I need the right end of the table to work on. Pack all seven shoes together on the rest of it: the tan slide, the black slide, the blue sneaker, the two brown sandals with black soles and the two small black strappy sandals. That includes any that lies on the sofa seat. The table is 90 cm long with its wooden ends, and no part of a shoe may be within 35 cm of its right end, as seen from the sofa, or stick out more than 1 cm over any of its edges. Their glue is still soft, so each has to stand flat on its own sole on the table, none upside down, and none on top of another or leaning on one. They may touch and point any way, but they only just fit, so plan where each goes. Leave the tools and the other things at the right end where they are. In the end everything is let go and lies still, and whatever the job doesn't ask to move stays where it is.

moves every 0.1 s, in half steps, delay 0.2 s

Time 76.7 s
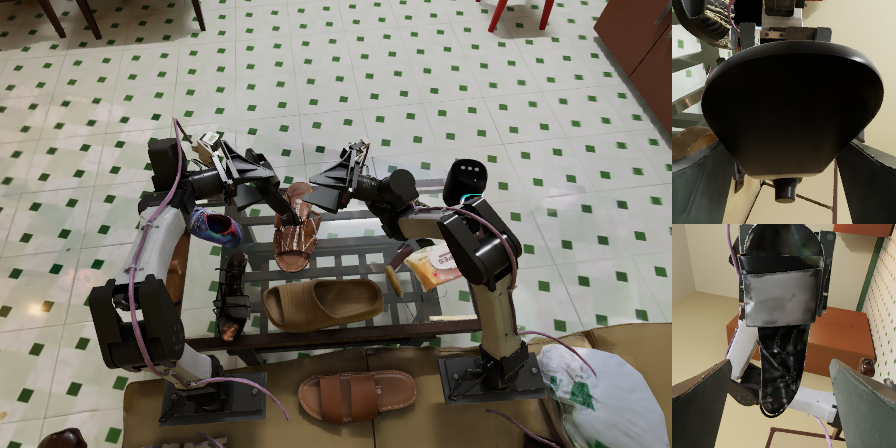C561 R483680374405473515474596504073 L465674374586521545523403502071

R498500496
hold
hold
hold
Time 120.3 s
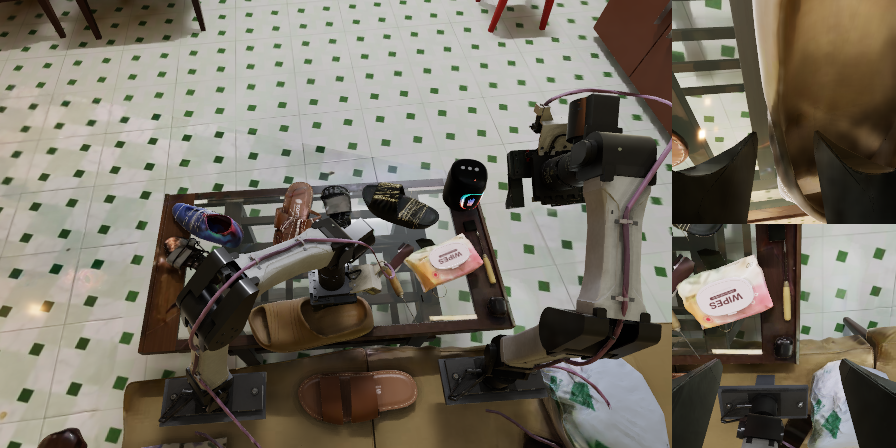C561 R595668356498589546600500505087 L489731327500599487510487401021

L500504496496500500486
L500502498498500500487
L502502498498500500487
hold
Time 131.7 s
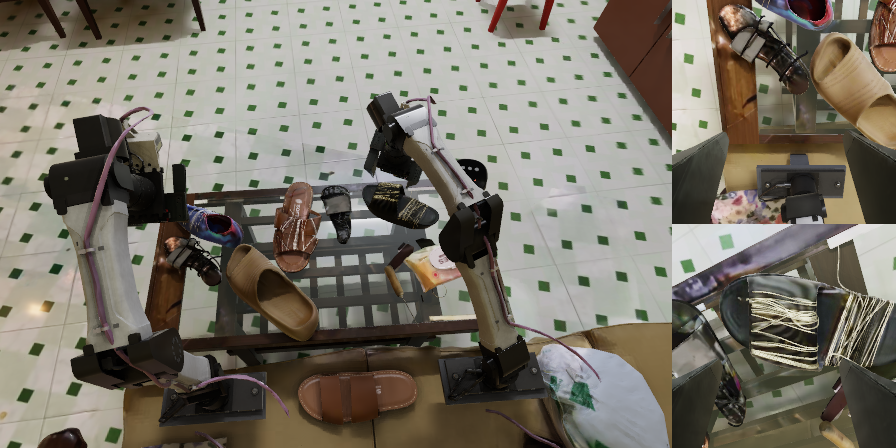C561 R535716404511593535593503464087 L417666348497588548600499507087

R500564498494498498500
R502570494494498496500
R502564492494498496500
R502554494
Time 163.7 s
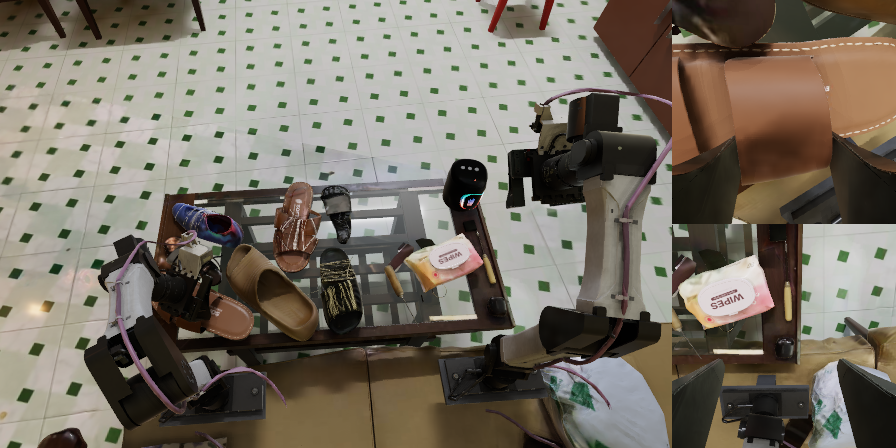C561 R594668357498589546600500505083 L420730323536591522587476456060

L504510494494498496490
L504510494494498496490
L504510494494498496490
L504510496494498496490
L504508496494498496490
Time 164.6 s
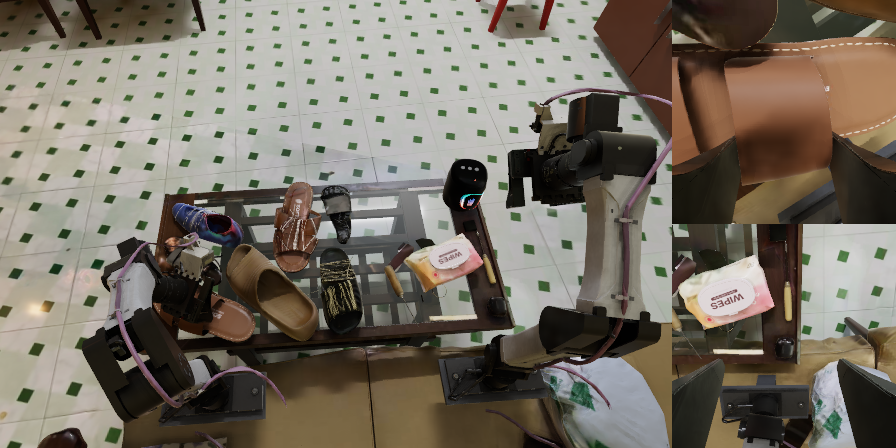C561 R594668357498589546600500505083 L420732322537591520587474458060

L502500500500500500516
L502500500500500500516
L500500500500500500514
hold
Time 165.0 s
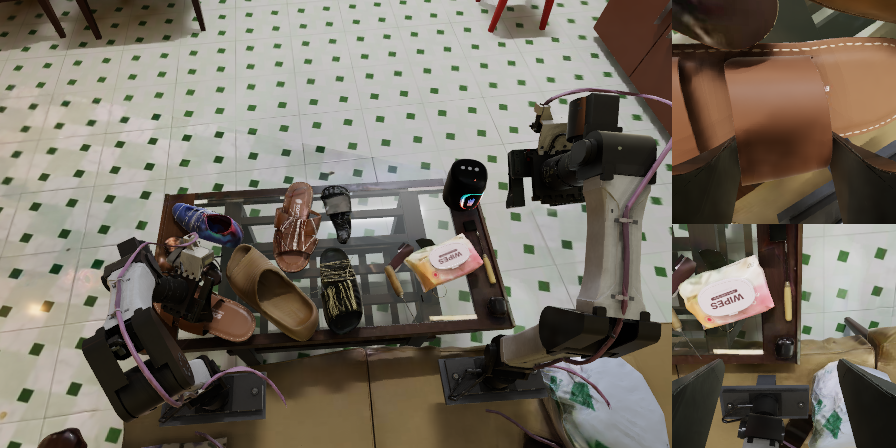C561 R594668357498589546600500505083 L421732323537591520587473458074

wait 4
L494478500
L488458503
L477420513
L463390528508502508500
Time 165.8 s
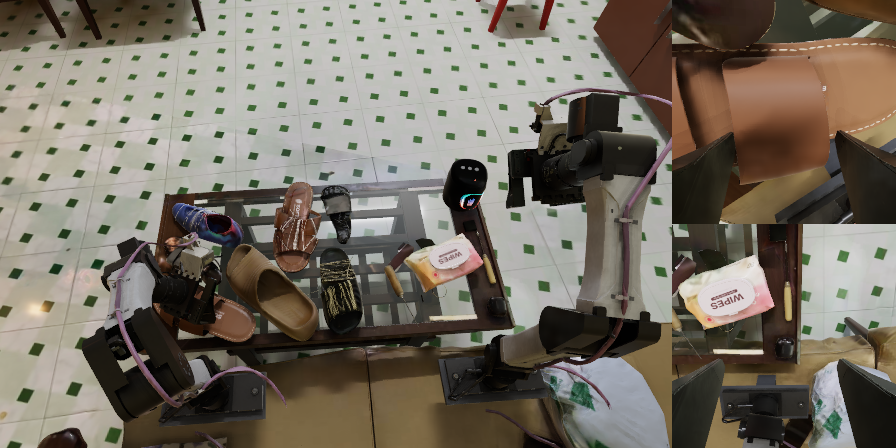C561 R594668357498589546600500505083 L422730321539590517586470459075

L466364544513492511500
L473350554517484515500
L481342559519472519500
L491340557519464519500
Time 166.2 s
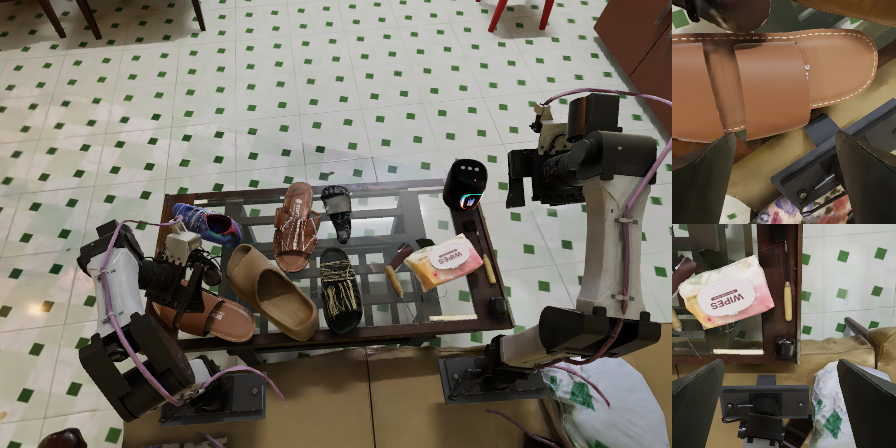C561 R594668357498589546600500505083 L417707327535591523589475462075

L497340560519454521500
L499342564519446521500
L498360568517440521500
L496382568515436519500
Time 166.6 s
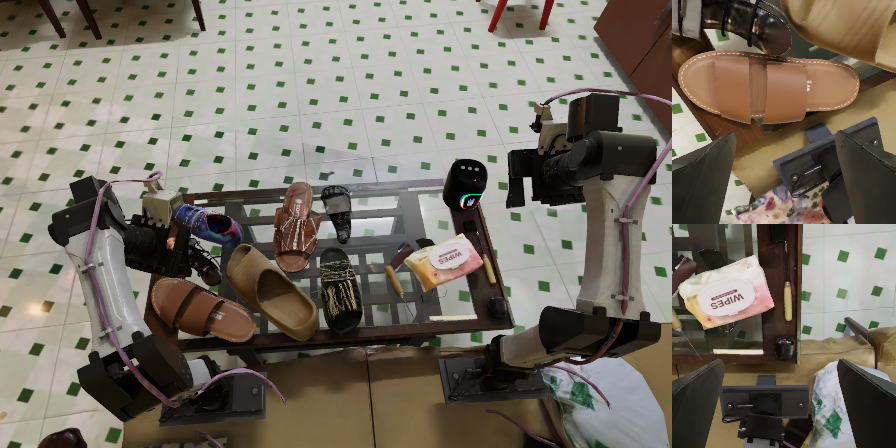C561 R594668357498589546600500505083 L417681339519589540597490477075

L493418552509442516512
L488440537507448514512
L485466515505462510507
L486480505502476508500
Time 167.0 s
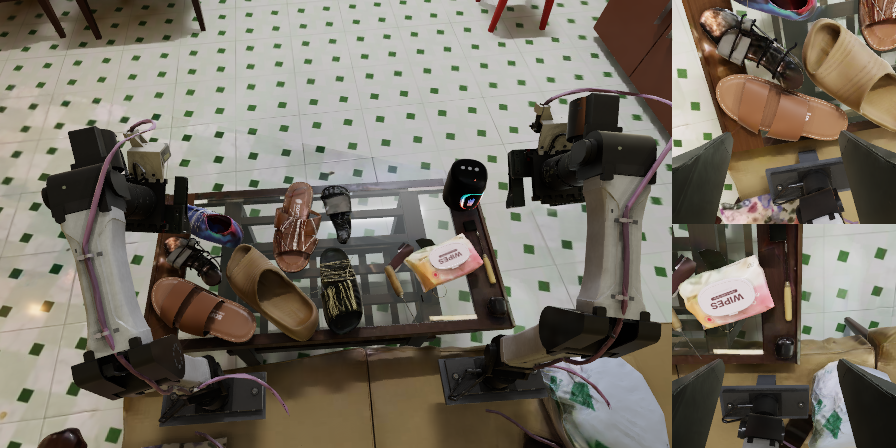C561 R594668357498589546600500505083 L418668348504588548600497497087

L488486501502486506500
L492486502502492506500
L494486502502494506500
L494486502502496506500
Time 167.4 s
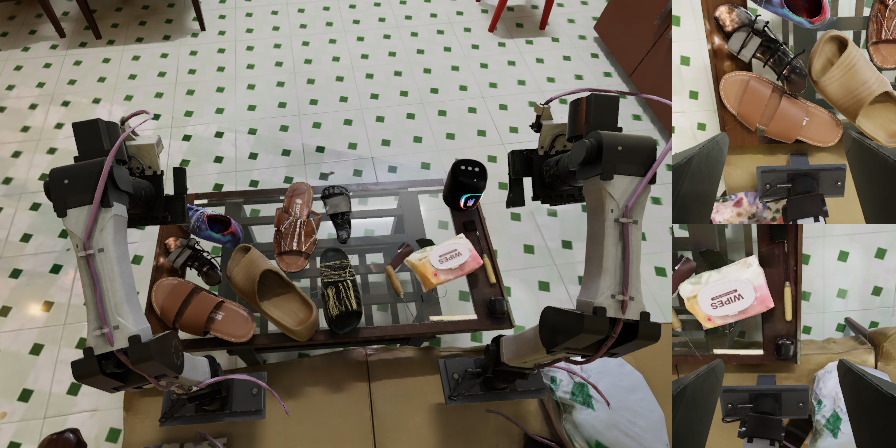C561 R594668357498589546600500505083 L417667348500588548600497506087

L494490500
L496496498
hold
hold
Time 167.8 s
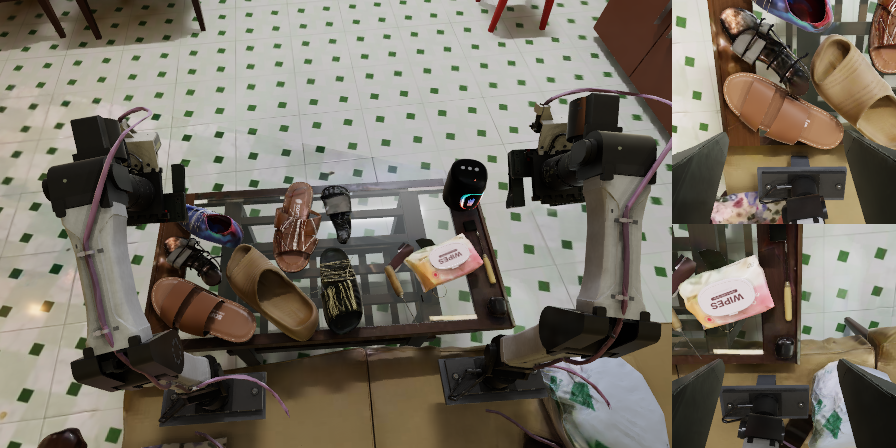C561 R594668357498589546600500505083 L417666348497587549600500507087

hold
hold
hold
hold
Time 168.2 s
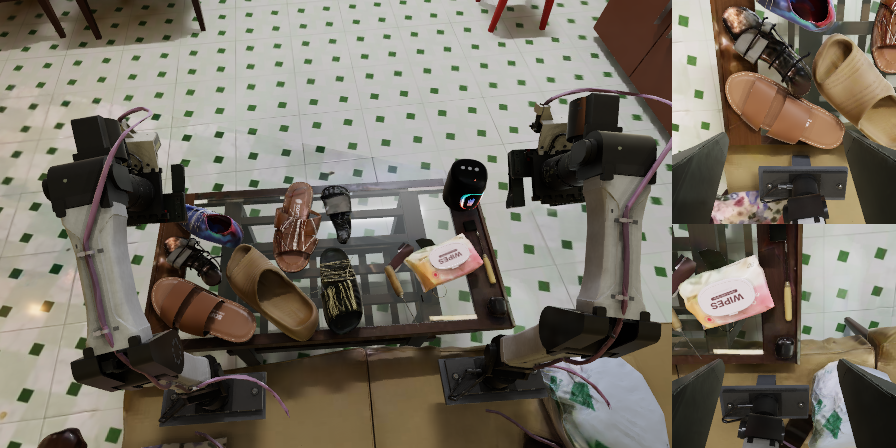C561 R594668357498589546600500505083 L417666348496587549600500507087

hold
hold
hold
hold
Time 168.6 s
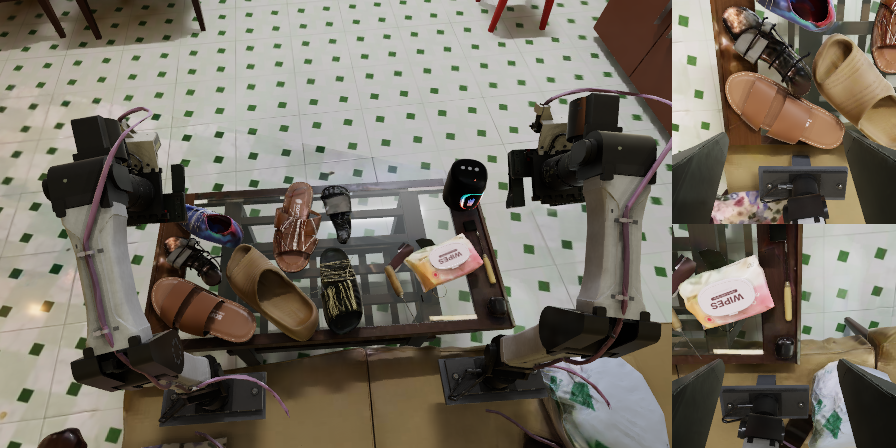C561 R594668357498589546600500505083 L417666348496587549600500507087

hold
hold
hold
hold
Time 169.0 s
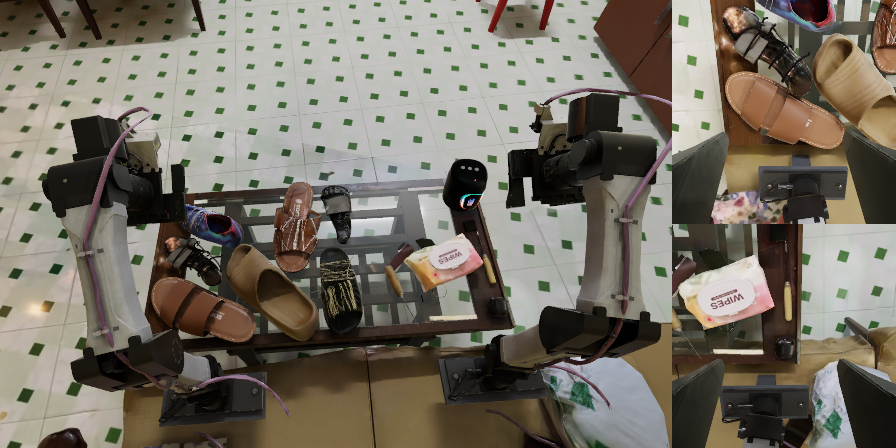C561 R594668357498589546600500505083 L417666348496587549600500507087

done
